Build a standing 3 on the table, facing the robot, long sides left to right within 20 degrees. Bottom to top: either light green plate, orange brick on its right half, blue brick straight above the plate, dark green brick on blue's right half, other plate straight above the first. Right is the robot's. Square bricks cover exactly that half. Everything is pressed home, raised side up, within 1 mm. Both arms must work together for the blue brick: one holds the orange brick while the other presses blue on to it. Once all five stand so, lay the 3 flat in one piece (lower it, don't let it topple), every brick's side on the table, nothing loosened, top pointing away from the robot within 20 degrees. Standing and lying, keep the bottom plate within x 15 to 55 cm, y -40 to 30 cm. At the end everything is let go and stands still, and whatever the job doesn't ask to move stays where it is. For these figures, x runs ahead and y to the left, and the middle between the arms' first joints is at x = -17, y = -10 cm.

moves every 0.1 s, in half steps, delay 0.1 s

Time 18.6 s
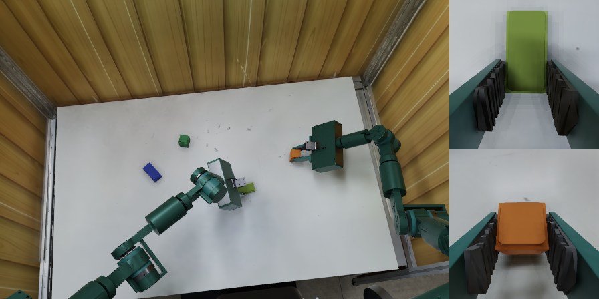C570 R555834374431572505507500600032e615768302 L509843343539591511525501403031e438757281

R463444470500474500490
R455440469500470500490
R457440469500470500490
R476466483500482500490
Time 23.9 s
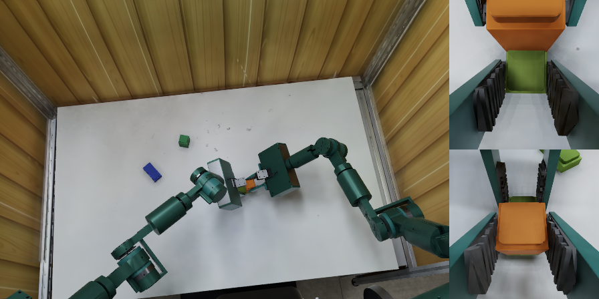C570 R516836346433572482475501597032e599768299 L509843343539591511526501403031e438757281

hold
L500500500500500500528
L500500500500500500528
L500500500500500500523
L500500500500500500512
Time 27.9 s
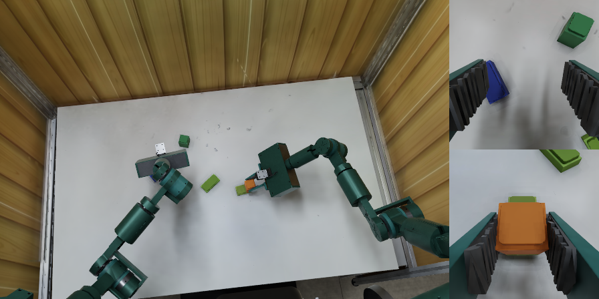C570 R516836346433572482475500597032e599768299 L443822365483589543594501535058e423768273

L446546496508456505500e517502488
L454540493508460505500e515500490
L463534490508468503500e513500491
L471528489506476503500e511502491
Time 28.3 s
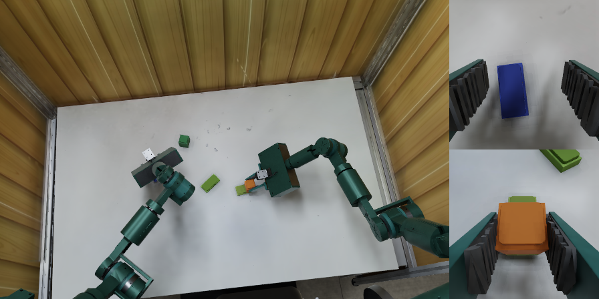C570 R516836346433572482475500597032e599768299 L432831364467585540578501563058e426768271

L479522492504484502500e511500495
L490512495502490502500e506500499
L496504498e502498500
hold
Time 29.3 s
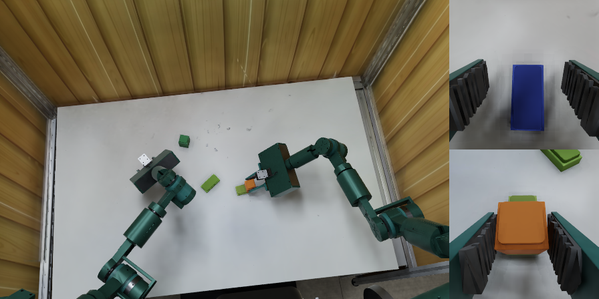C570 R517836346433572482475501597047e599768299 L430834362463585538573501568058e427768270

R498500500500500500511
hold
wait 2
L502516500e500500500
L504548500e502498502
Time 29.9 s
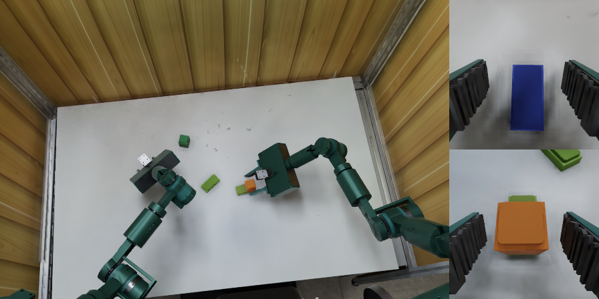C570 R516836346433572482475501597058e599768299 L430835363463585539573501568058e427768270

L504554498e502498504
L500526498e500500502
L500504500
hold
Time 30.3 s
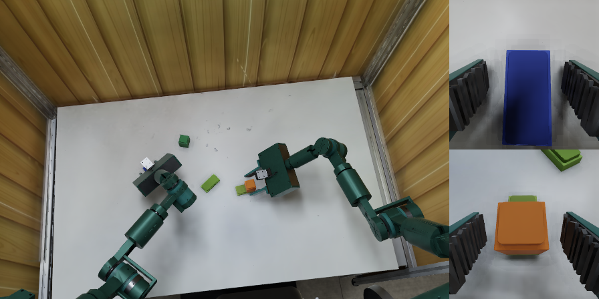C570 R516836346433572482475501597058e599768299 L430842362463585538573501568058e428768271

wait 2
R502502500498498504500e502498504
R508512499495498511500e503494512
R514518502492498519500e508492517
R518518504493500525500e508490523
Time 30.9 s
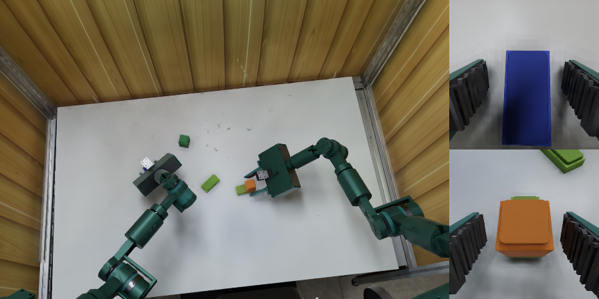C570 R518839345429567478472502596058e599767301 L430842362463585538573501568058e428768271

R515508510495504526500e508492519
R511506507496504518500e506492515
R503500506497502508500e503496508
hold
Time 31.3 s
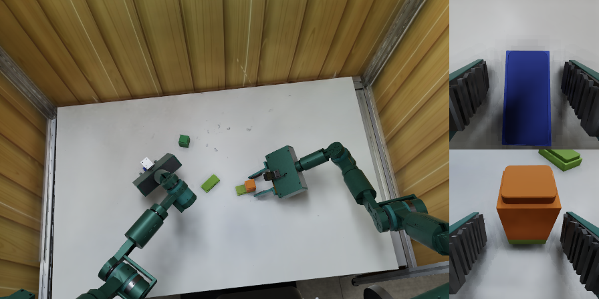C570 R519840346420556478474501597058e601765304 L430842362463585538573501568058e428768271

hold
hold
hold
hold
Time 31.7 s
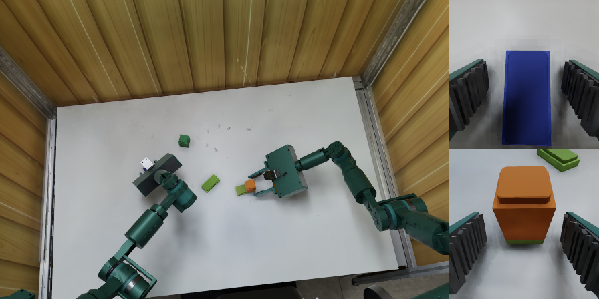C570 R519840346420556478474501597058e600765305 L430842362463585538573501568058e428768271

hold
hold
R500500498500500500460 L500500500500500500460
R500500500500500500460 L500500500500500500460
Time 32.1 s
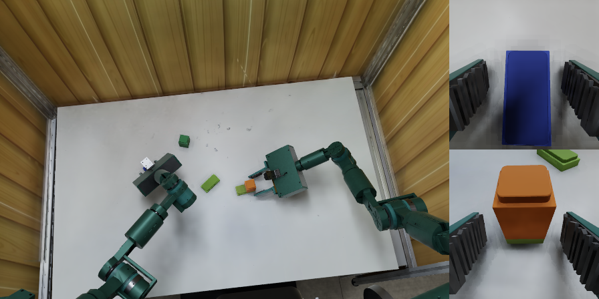C570 R519840346420556478474501597049e600765305 L430842362463585538573501568049e428768271

R500500500502500500460 L500500500500500500460
R500500500500502500463 L500500502500500500463
R500500500500500500468 L500500500500500500470
R500502498500500500468 L500500500500500500470
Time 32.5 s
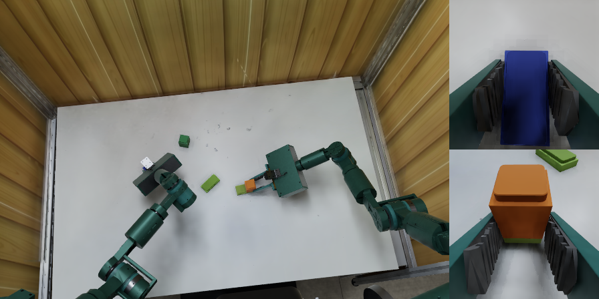C570 R520840346420556478474501597033e601765304 L430842362463585538573501568031e428768271

R500500500500500500468 L500500500500500500470
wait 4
L500480500
L500460500
L506470501500516500490
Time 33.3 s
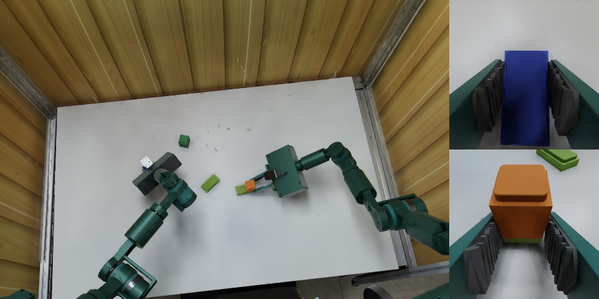C570 R520840346420556478474501597033e601765304 L431837363463584539574501568031e426769270

L510484499500534500490
L509492495500538500490e443524474
L510490497500536500490e437520483
L508492497500538500490
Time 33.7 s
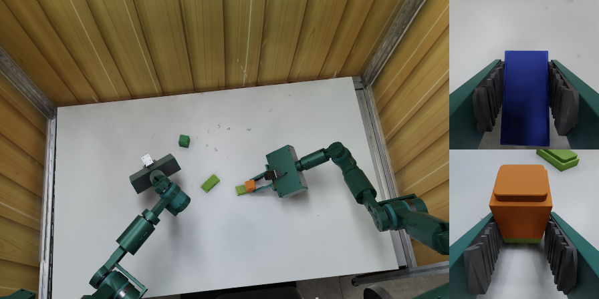C570 R520840346420556478474501597032e601765304 L433834362475585547589501546031e419772265

L510490497500538498490
L509492495500536500490
L508490497500538500490
L510490497500538500490e446504496
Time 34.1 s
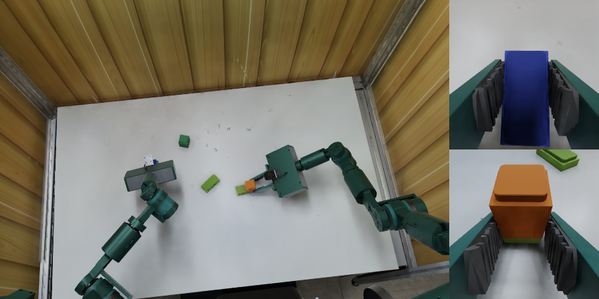C570 R520840346420556478474501597032e601765304 L436832362490585552598501518031e410774262

L508490497500536500490
L504494498500520500490
hold
hold
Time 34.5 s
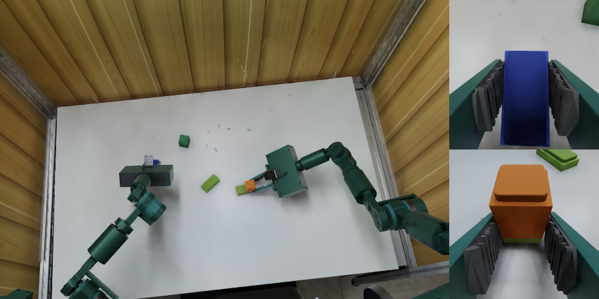C570 R520840346420556478474501597032e601765304 L437830362498585553600501502031e403775262

hold
L508500501500504500490e500500502
L534498502500512498490e501496510
L568496505498522496490e506492521
L598492505498532496490e510488533
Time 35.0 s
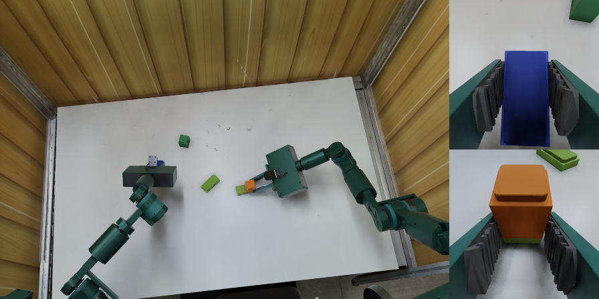C570 R520840346420556478474501597032e601765304 L447830362506585552600499490031e404773265

L621488501499542494490e512484540
L636488493499548494490e515480546
L643486483499552494490e516474552
L645484476500556496490e518470556
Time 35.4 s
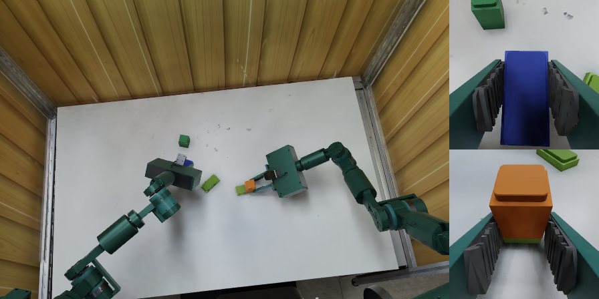C570 R520840346420556478474501597032e601765304 L472828360525585546591495459031e406769274

L638486467500556496490e520466558
L627488462500556498490e522462557
L611490458502552498490e522460557
L595492458502548500490e520456555
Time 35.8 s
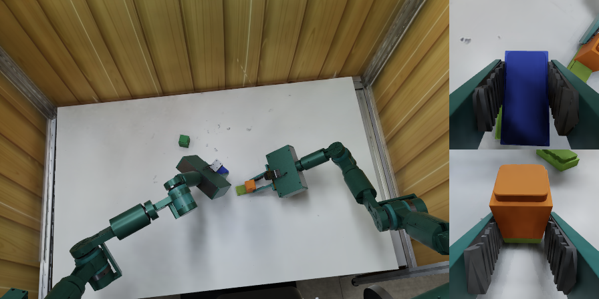C570 R520840346420556478474501597032e601765304 L500826351543584532567494426031e411762285

L576496464502546502490e522454553
L559498472504540502490e521454549
L547500479504534500490e520456542
L534500488504530502490e518458538
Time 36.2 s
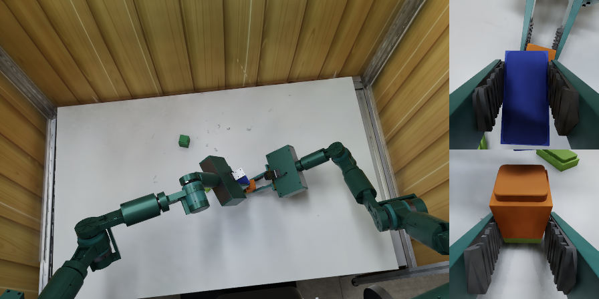C570 R520840346420556478474501597032e601765304 L513826345550584519540497409031e415753295

L523500494504524502490e517460532
L516498500504518502490e513466528
L508498505504514502490e510472521
L505498507504510500490e506480515
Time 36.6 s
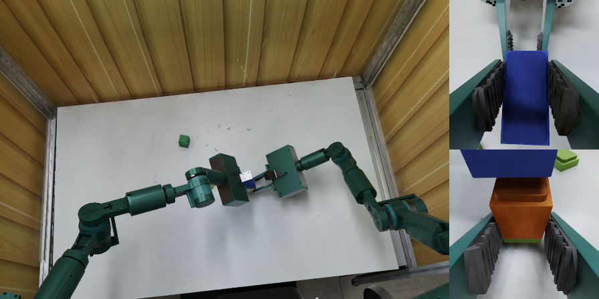C570 R520840346420556478474501597032e601765304 L517826344551585514526500403031e418746301

L504498504e503488508
Le502494504
hold
hold
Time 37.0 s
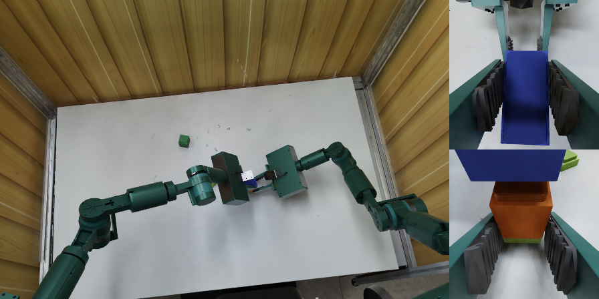C570 R520840346420556478474501597032e601765304 L517826345551585514524501403031e419744303

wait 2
L496502502500502500490
L492502503
L492502503498502500490
L496506502
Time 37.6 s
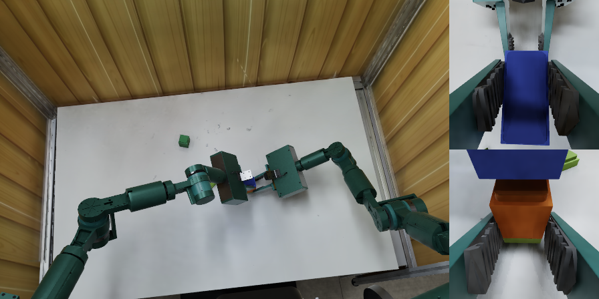C570 R520840346420556478474501597032e601765304 L516827345551585513523501403031e418744303

L502508500
L502508498
L502504498
hold
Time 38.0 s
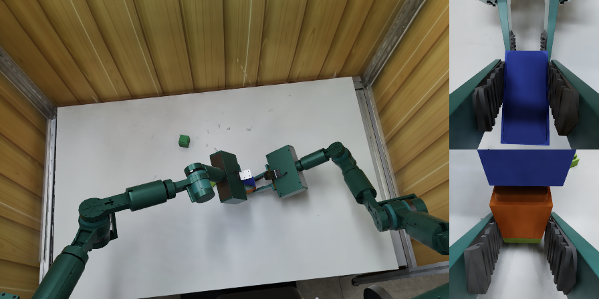C570 R520840346420556478474501597032e601765304 L516828345551585513523501403031e419744303

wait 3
L502500498
L504502496
L502506496
L500506498
L500506500
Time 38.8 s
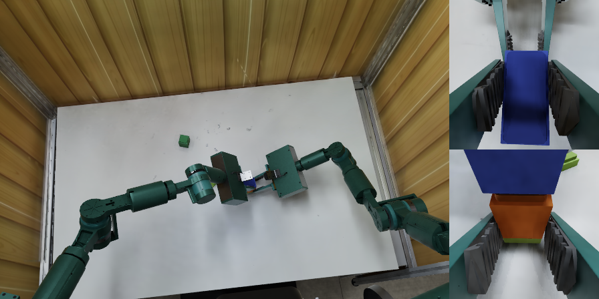C570 R520840346420556478474501597032e601765304 L517829345551585512523500403032e419744302

L500506500
L500506500
L498506498
L498506498
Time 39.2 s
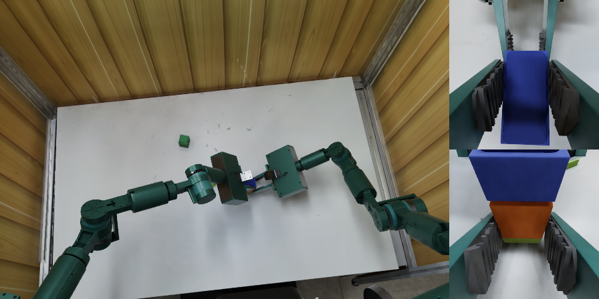C570 R520840346420556478474501597032e601765304 L517829345552585513523501403032e420745302

L498506498
L496508496
L494508497
L496506498
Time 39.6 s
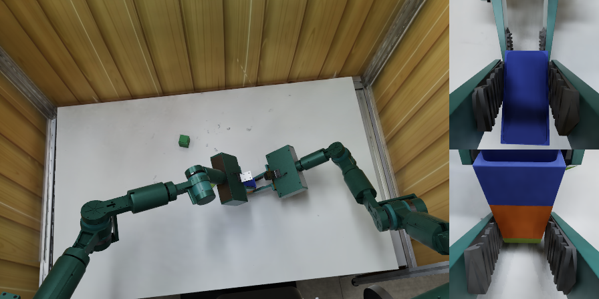C570 R520840346420556478474500597032e601765304 L517830345552584513523501403032e419745302

L500500500
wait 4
L500500500500500500528
L502496500500500500528
L502498500500500500523
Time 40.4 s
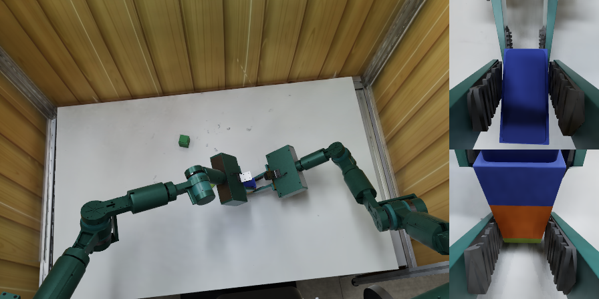C570 R520840346420556478474501597032e601765304 L516831345552585513523501403047e418745302

L502500500500500500511
L469472493
L437442483
L432436515502488500500
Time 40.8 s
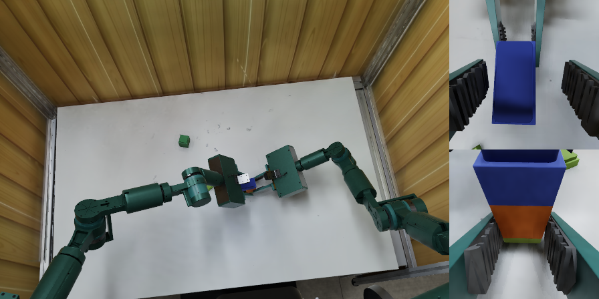C570 R519840346420556478474501597032e601765304 L511825342552585512523500403058e412744303

L448436539502478498500
L457434544504476498500
L455436543504474498500
L457436542504474498500
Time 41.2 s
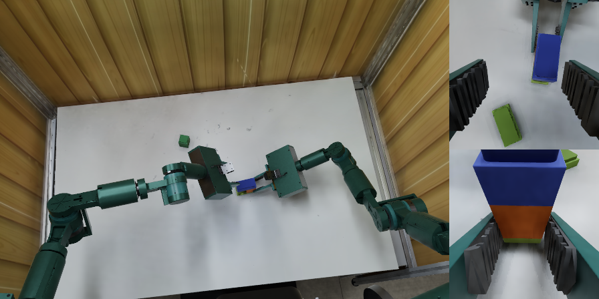C570 R519840346420556478474501597032e601765304 L501811350550584523540501408058e399742306

L455436541504474498500
L455434543502474498500
L455436543502474498500
L475462525502486498500
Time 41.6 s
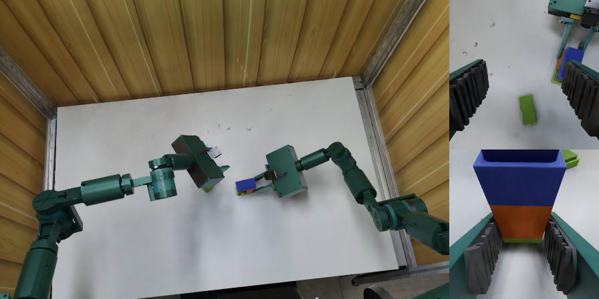C570 R519840346420556478474501597032e601765304 L491798359545583534557502418058e393739307

L493490507
hold
hold
L497506512500494498500e502506496
L488520541502478496500e509518489
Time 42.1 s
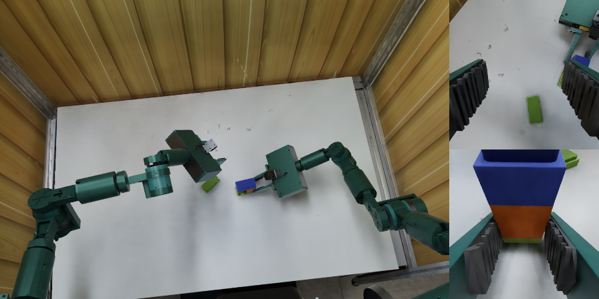C570 R519840346420556478474501597032e601765304 L490796361545582536559502420058e392740306

L470540573503462494500e516534480
L452560591503450492500e523546470
L432580591505444492500e526552463
L419592578504444496500e529554457
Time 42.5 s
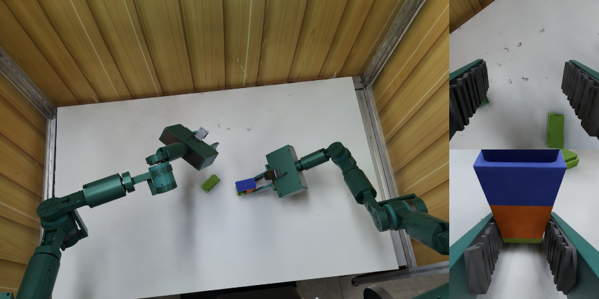C570 R519840346420556478474501597032e601765304 L480808379533578552584500446058e396747301

L411598557504448498500e529550455
L418592533504458500500e523544458
L430576515502470502500e518534466
L459546504502482500500e511520477
